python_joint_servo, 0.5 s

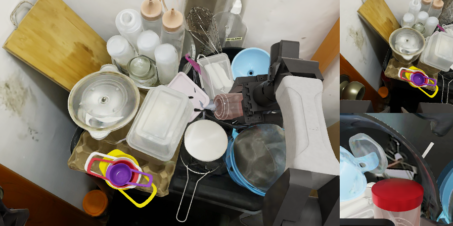R joints 7 148 142 -66 -11 75, 542 -60 118, 28 22 -93, -86 -36 -35, 70. L joints 16 33 72 -76 1 1, 116 231 329, 78 20 -60, 25 -97 0, 18. Camera 125 -6 729, 48 15 -86, 28 -96 -1
right.servo_j([0.114, 2.580, 2.478, -1.157, -0.189, 1.305])
right.gripper.move(0.070)
left.servo_j([0.283, 0.568, 1.248, -1.319, 0.021, 0.018])
left.gripper.move(0.018)

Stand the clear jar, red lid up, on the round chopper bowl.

right.servo_j([0.108, 2.499, 2.418, -1.117, -0.207, 1.238])
right.gripper.move(0.030)
